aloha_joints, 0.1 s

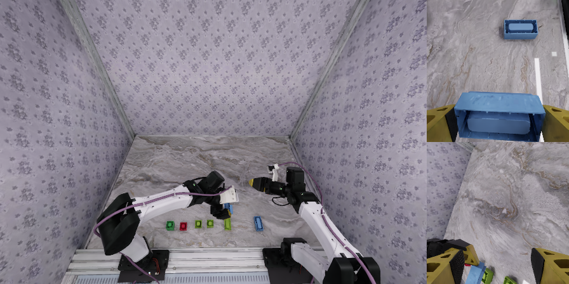R joints 0 58 35 -19 -51 20, 267 -175 181, 48 76 -43, 30 -60 -74, 53. L joints -55 91 60 -25 24 28, 180 -55 122, -1 -66 -75, -100 -1 2, 63. Camera -119 37 875, 68 -3 -73, -2 -100 3
[-0.965, 1.581, 1.055, -0.431, 0.419, 0.485, 0.68, -0.001, 1.011, 0.613, -0.325, -0.885, 0.353, 0.57]

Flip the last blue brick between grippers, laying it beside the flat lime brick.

[-1.063, 1.685, 1.211, -0.612, 0.272, 0.440, 0.56, -0.086, 0.984, 0.644, -0.435, -0.795, 0.230, 0.58]
